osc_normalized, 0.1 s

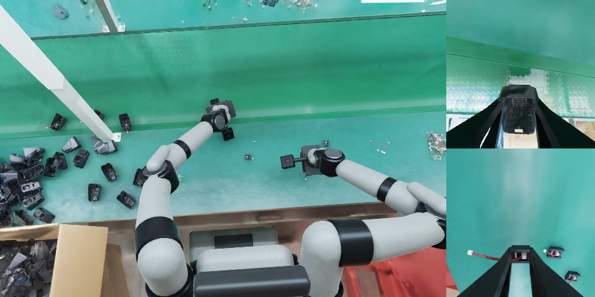R 339 -268 58, 1 0 -100, 100 4 1, 19. L 603 47 27, 54 18 -82, -29 96 1, 34. Camera 39 36 1120, 34 0 -94, -5 -100 -1

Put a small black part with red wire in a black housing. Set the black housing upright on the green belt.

[0.046, 0.055, -0.001, 0.000, -0.025, 0.009, 0.74, 0.010, -0.002, -0.025, 0.000, 0.000, 0.000, 0.37]
